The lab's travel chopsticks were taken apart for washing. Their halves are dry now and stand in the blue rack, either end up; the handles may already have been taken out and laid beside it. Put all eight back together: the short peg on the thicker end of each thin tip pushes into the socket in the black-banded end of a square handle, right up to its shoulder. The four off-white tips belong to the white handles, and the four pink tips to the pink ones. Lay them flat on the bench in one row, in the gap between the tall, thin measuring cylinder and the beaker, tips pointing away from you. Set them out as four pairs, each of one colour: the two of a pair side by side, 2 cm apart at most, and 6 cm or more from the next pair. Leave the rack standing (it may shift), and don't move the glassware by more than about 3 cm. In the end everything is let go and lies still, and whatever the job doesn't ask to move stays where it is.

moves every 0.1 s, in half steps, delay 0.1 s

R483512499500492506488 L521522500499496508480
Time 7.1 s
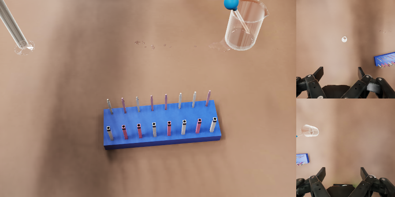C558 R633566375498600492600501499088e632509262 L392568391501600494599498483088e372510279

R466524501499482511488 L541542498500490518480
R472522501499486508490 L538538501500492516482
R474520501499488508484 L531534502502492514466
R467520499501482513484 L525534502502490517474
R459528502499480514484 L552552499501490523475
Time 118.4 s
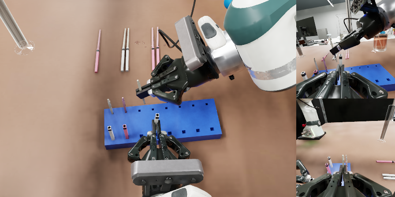C558 R492650343415550484487509599004e636561319 L496655329494517598599517503006e433555220

R541480486494494487496 L500482503496506514494
R538490480492496485496 L501486502498506513494
R548496476490496482496 L506486500499508520494
R574488472489492478496 L506478500496508522494
R543480486492494485496 L504480502495504512494
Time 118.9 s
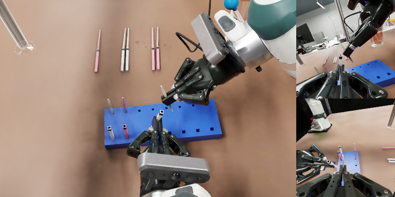C558 R506646337424560476484519597004e637542309 L498651329497520598594534496006e431550222

R541492483492494485496 L504484502496504514494
R550496478488494481496 L508486503497508521494
R567486476489492478496 L511484501496510522494
R564478476489490475496 L513478502494510527494
R563486471485490471496 L514478504492510531494
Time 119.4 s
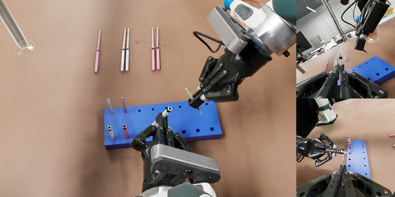C558 R519643332437569465482531594004e636528298 L500647329500524597585551488006e429544224

R544492483489494478496 L511486504496508520494
R538488488490494480496 L514484504494508521494
R545492482486490472496 L517482501495512531494
R555488481484486466496 L521476500492512534494
R542482487484488466496 L521474503494512535494
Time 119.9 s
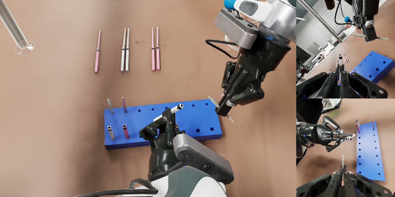C558 R533641327458577451484546587004e632523291 L505642329503530596568570476006e427539229

R536492487484490466496 L520480504492512536494
R535494491484490466496 L521480503491512535494
R529490493484490469496 L520482501492512534494
R526492493484488469496 L517484501492512534494
R520492496484488466496 L514490498494512535494
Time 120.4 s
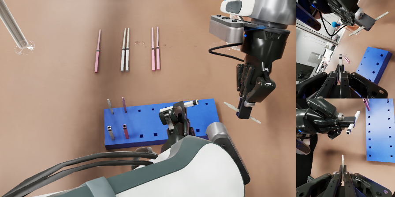C558 R541639323484577438491561579004e627525294 L510638329503536593541585466006e425534234

R517492495484488466496 L514492498492512536494
R510490499484490466496 L514492501491512535494
R506490500485490468496 L513494499492512534494
R493492504485488468496 L513498499492512534494
R486494505485490468496 L511500498494510535494
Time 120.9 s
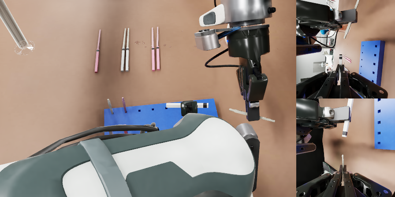C558 R544638321515566426505574567004e617537304 L514636329502544590503590456006e425532239

R488494508490494480496 L506498500497506521494
R491494511495498491496 L507498502498502507494e502500514
R494490508499498496496 L509502498498502504494e505502512
R494492502 L507498502
R493500501 L503494503
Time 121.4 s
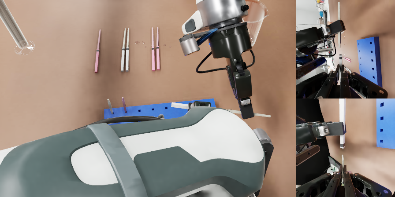C558 R542638322524560424510577563004e609546309 L517636329500547588492588454006e426533241

R498498501
R500494503
R500494500
R500496500
R500496500
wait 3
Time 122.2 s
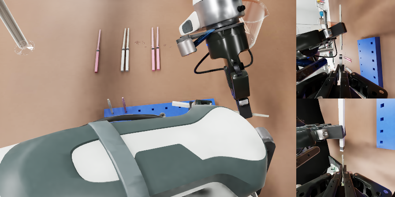C558 R542637322525560424511577563004e608547309 L516636328500547589492588454006e426533242

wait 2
L506500498
L513500497
L517500498
L516504500
L514506501
L516502500
L517500498
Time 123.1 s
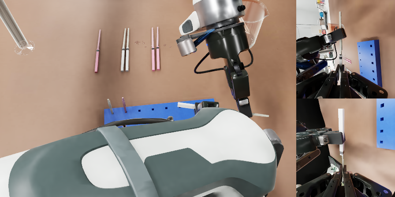C558 R542637322525560424511577563004e608547309 L520636328500546589492588454006e427534241

L520502498
R496502501 L517502498
R494500500 L520502498
R493500498 L521502497
R493500498 L521502497
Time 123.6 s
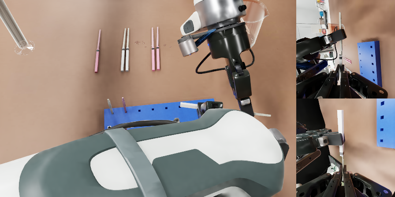C558 R543637322525559424511577563004e608547309 L520636328498546589492588454006e428535241

R492500499 L521502497
R489500499 L514500498
R489500499 L511500498
hold
hold
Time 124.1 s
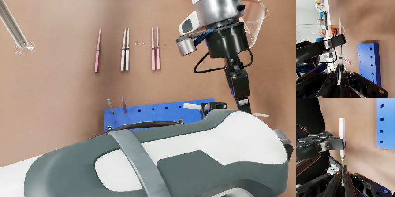C558 R541637322525560424511576564004e608547309 L522636327499547589492588454006e429536241

hold
hold
hold
R500500500499500498519
R500500500500500500519
R491484524501502502517
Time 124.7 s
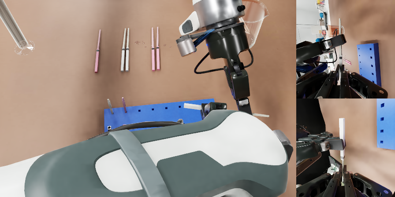C558 R541638322525559423511577563014e608547309 L523636327500546589492588454006e429536241

R486468544504502505508
R477472544508504515500 L469502501495490497494
R471492528509506522500 L438500502491482492494
R477504513509508519500 L435496502489482494494
R484502509508506515500 L439494500489484494494
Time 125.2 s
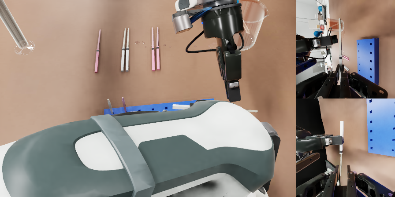C558 R536634330514566426505574567023e609547309 L515636328495550586499586450006e426533243

R480506504508504515500 L435498499489482491494
R476510503509504516500 L424498498489480491494
R489506502506504510500 L449496500492488494494
R490504504504504510500 L452496503492488494494
R481506503506504513500 L442502503491484492494
